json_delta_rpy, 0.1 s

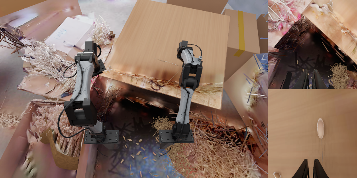R 516 -425 545, 7 -70 -71, -86 31 -40, 9. L 339 242 718, 37 1 -93, 39 -91 14, 8. Camera -177 44 1455, 47 -1 -88, -1 -100 1

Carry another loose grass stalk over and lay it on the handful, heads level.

{"right": {"rotation": {"roll": -0.1, "pitch": 0.1, "yaw": -0.2}}, "left": {"grip": 0.09}}
